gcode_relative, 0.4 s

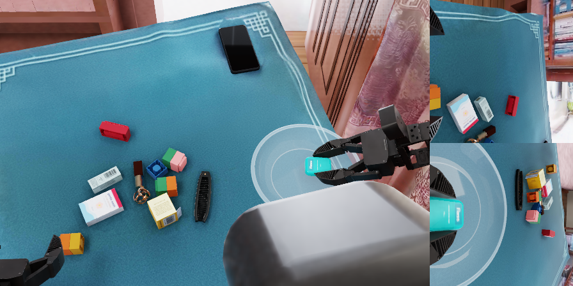R 396 -240 40, 28 81 -52, 94 -33 0, 41. L 375 333 110, 79 -21 -57, -25 -97 0, 94. Camera 12 102 870, 51 -15 -85, -28 -96 0

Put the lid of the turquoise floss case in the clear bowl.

T1 G91 G1 X0.1 Y-0.6 Z-11.6 A0.0 B0.0 C0.0 S30.1
